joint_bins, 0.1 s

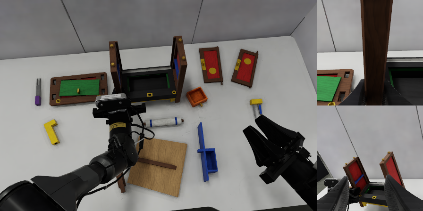R joints -5 55 -17 -56 -51 65, 271 -199 315, 83 55 6, 53 -76 -39, 40. L joints -41 122 -61 -57 -52 30, 465 91 118, 95 4 -32, 3 -100 -4, 16. Camera 156 6 760, 37 -4 -93, -9 -100 1

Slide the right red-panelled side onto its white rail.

125 126 129 122 127 132 103 128 128 128 128 128 128 0
